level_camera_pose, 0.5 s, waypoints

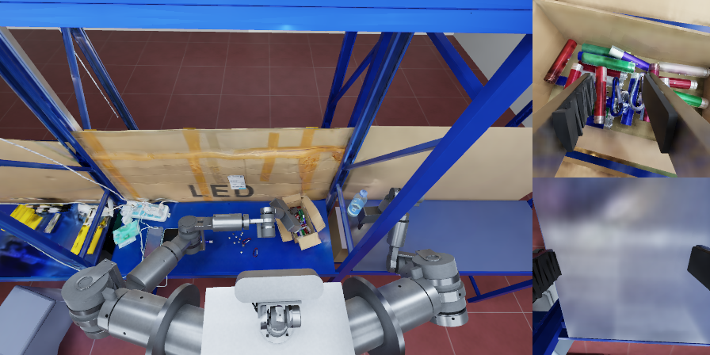R 535 1224 561, -1 100 -2, 100 1 7, 96. L 169 1224 607, 51 81 29, 50 0 -86, 35. Camera 1299, 1 82 57, 100 -1 0
R634806390499600498600501507096 L542806402551581529550500414035

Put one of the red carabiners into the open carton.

L542801402551581529550499414035
